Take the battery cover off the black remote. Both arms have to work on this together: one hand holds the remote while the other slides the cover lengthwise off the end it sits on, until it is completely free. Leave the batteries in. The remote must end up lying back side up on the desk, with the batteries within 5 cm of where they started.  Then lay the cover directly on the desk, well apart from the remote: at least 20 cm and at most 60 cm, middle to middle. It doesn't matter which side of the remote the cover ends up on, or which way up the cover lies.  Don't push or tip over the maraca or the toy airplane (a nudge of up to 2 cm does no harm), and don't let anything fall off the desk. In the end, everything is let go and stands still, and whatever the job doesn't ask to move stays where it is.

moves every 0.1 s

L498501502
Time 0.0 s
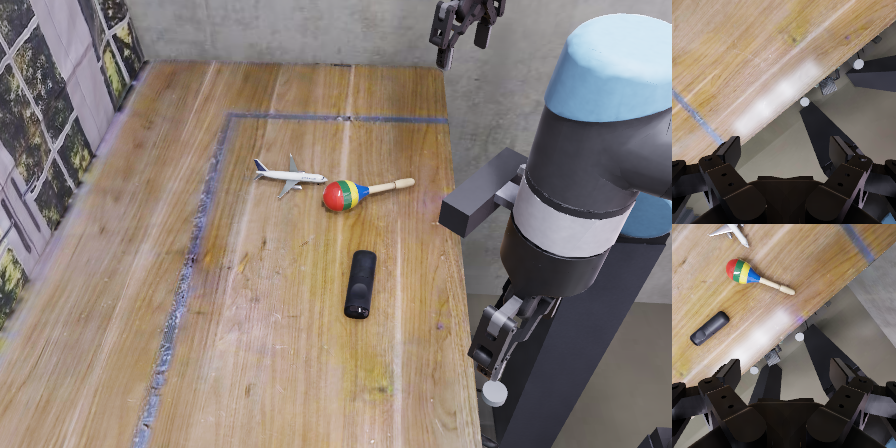C546 R545620457498600500572501569085 L537619332498600500570501571085

L492506509502503500500
L483512519504506500500
L475520529506509500500
L469527537507511500500
L464534544509513500500
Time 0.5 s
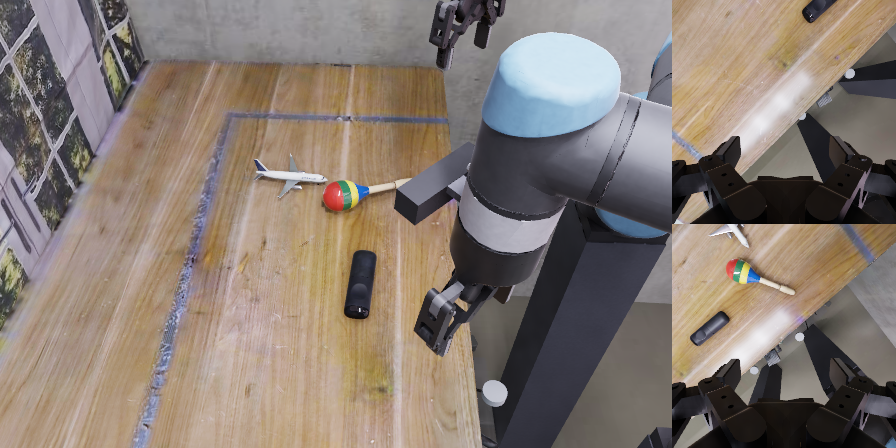C546 R545620457498600500572501569085 L526626344498600509578496562085

L462540549510516500500
L462546553511518500500
L464552555512519501500
L467556556512520502500
L472558555513520503500
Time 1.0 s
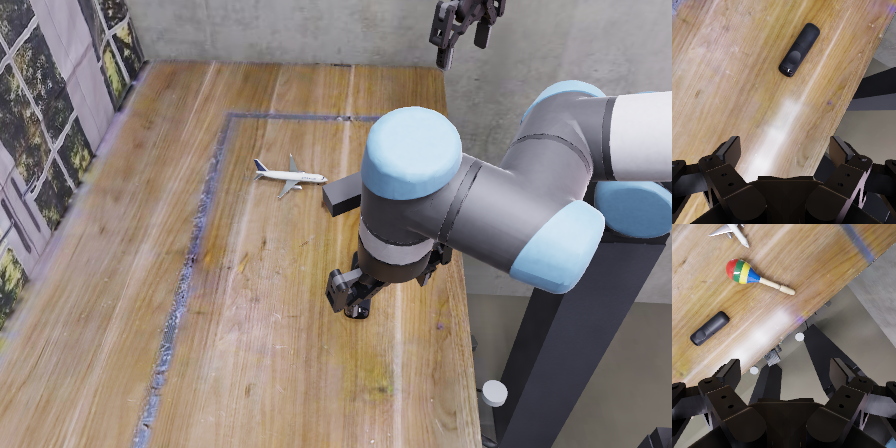C546 R545620457498600500572501569085 L509647369501596528593489536085

L477559553513521504500
L483560549513520504500
L489559544512520505500
L495556540512518505500
L500551534511517505500
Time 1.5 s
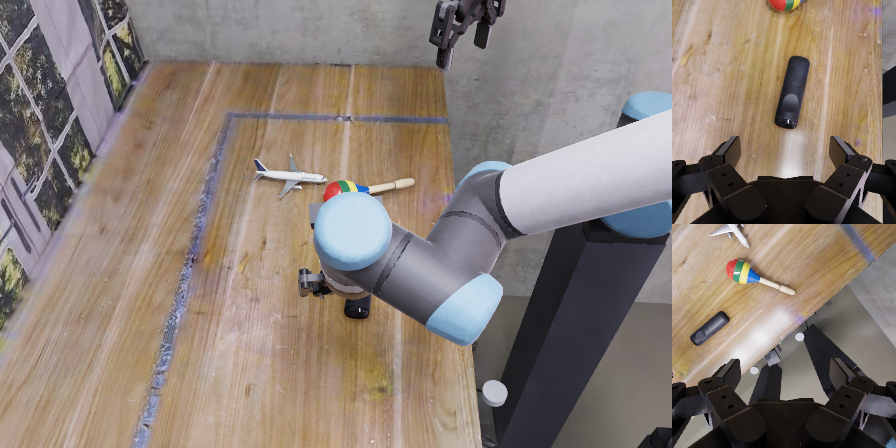C546 R545620457498600500572501569085 L502670389504589545600492506085

L503546529510515504500
L506540523509514504500
L507533517507511503500
L508525511505508502500
L506516506503505501500
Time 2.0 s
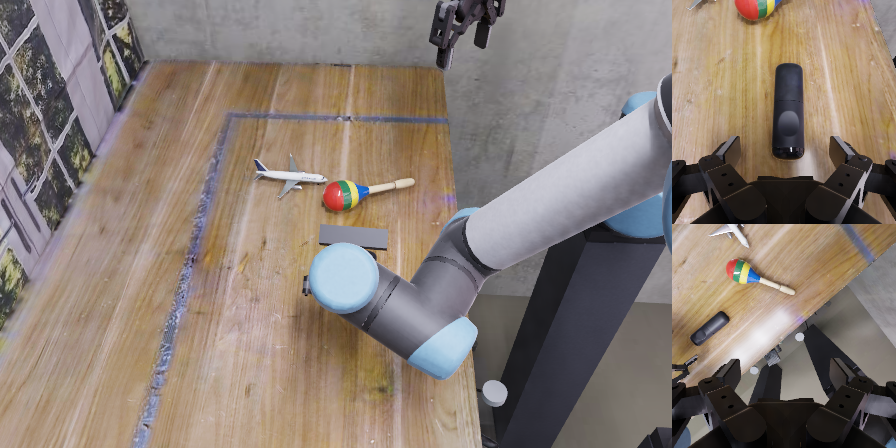C546 R545620457498600500572501569085 L503686399508583556599500486085

L505509503
L504504500
L504503499
L503503499
L503502499
L503502499
L503502499
L503502499
L503502499
L502502500
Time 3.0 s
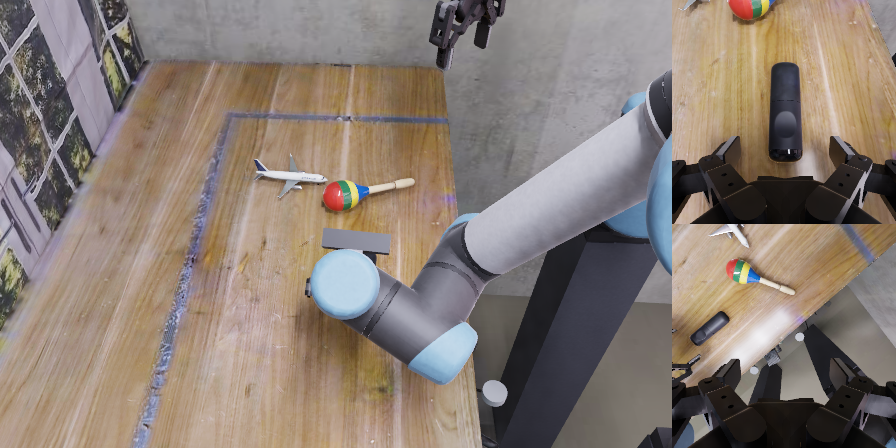C546 R545620457498600500572501569085 L504688400509582557599500484085

hold
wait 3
L501507503
L501521508
L501526510
L501518506
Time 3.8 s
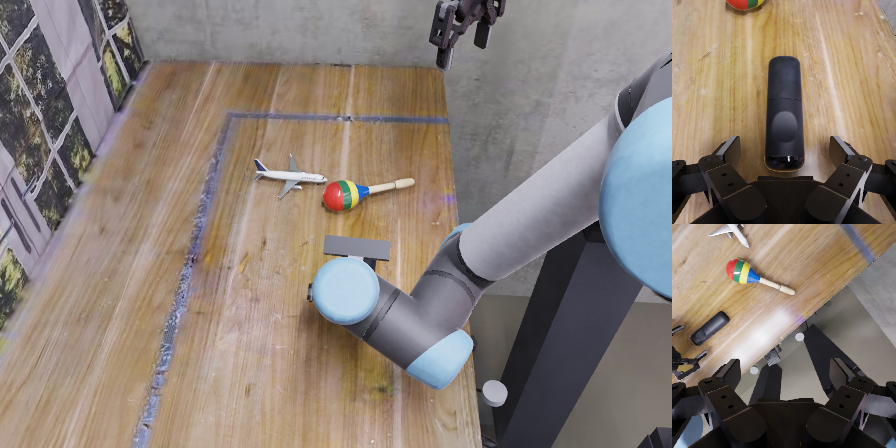C546 R545620457498600500572501569085 L505695402509582557599500484085

L500505502
hold
hold
hold
L500500500500500500460
L500500500500500500460
